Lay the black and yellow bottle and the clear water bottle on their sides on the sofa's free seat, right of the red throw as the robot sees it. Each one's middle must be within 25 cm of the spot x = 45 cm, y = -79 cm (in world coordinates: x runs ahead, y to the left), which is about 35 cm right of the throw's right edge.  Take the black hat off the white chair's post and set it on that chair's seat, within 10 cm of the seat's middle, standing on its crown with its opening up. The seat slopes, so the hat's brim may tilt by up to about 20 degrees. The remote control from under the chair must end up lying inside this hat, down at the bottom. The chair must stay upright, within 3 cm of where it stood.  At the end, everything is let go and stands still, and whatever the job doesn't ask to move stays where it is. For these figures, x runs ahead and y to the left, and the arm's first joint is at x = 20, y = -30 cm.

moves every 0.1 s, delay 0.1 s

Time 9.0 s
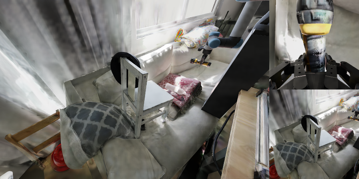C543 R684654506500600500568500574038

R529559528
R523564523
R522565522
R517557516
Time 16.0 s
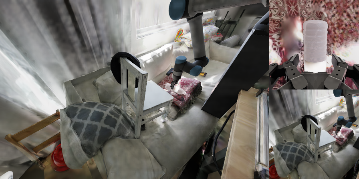C543 R587668431507599509566489574073

R504521499
R504520500
R503514499
R503507499
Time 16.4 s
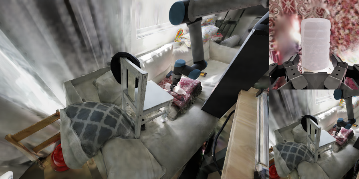C543 R587675431507599509566489574073

R502502498
R502502498
R502502498499500500460
R502501498499500500460
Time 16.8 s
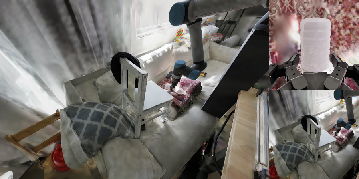C543 R588675431507599508566489574073

R502501498499500500460
R501500499500500499460
R501501499500500500460
R501500499500500500460
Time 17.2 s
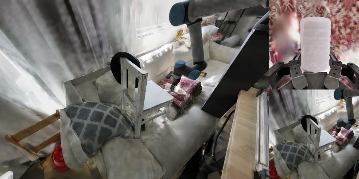C543 R588675431507599508566489574057

R500500499500500500460
hold
hold
hold
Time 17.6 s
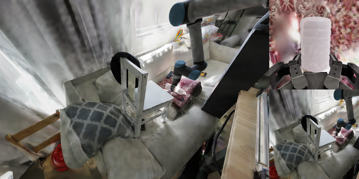C543 R588675431507599508566489574057

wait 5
R499485499
R498470497
R496449496
R494440496
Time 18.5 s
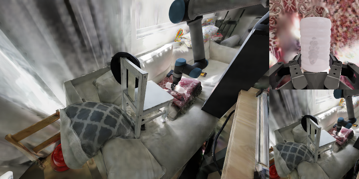C543 R588667429507599508566489574057

R498434501
R502434505
R523448523499500501490
R540462538499500502490
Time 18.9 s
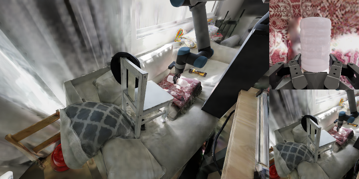C543 R592643432507600507566490574057

R558482552498500502490
R562491556499500502490
R565498558499500502490
R566499558499500502490
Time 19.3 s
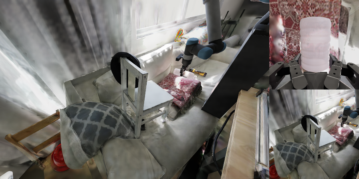C543 R612640450505600505566493574057

R566499557498500502490
R566499558498500502490
R566503558499501502490
R566507559499501502490
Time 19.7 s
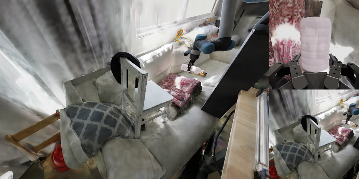C543 R636641469502600502567497574057

R561517557
R557523554499500502490
R548535546
R543541541
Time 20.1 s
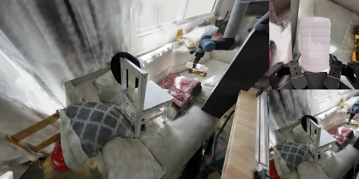C543 R656649488500600500567500574057

R532552533
R527557529
R523561524
R522561523
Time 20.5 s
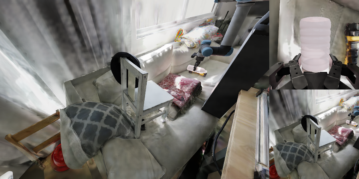C543 R667669499500600500567500574057

R517552518
R512543514
R507529507
R504523505
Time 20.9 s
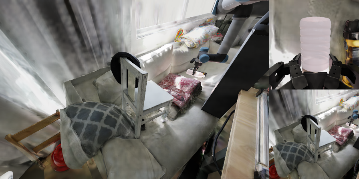C543 R672686505500600500567500574057

R502518501
R501518502
R501512501
R500505501
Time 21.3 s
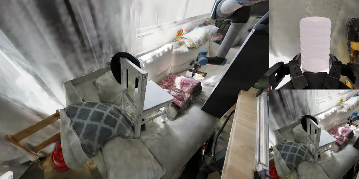C543 R672692505500600500567500574057

R500500500500500500519
R500499501500500500519
R501499502500500500519
R501499502500500500515
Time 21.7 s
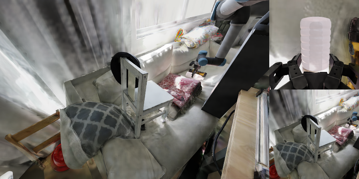C543 R672692505500600500567500574073

R501499502
hold
hold
hold
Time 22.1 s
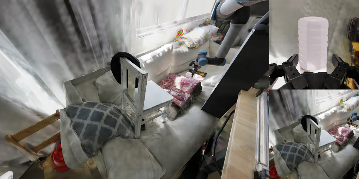C543 R672692505500600500567500574076

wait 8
R500484500
R500469500
R496451498
R492445496
R478439486
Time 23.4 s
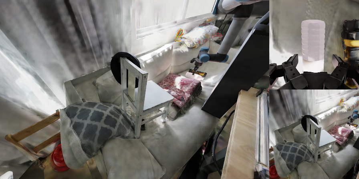C543 R671675504500600500567500574076

R466438480
R451439471
R446440468
R441443464
